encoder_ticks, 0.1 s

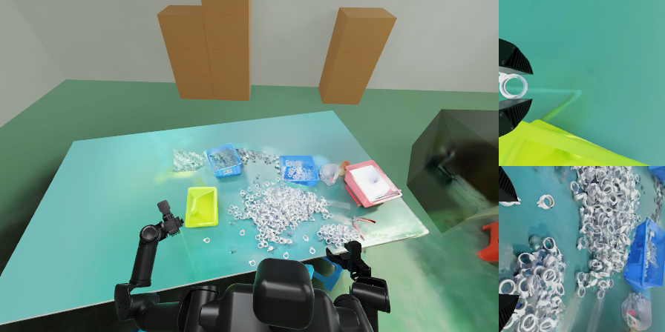R joints 25 -16 -29 -152 -7 71 39, 365 -336 106, 76 22 -61, 27 -96 0, 94. L joints -2 59 18 -99 129 59 82, 419 523 103, 35 24 -91, 56 -83 0, 28. Camera -60 77 1196, 66 4 -75, 6 -100 0
2337,1865,1714,316,1973,2854,2491,94,2022,2715,2247,923,3519,2717,2986,28

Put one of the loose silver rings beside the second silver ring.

2337,1865,1714,316,1973,2854,2491,94,2095,2713,2274,826,3550,2668,3010,0
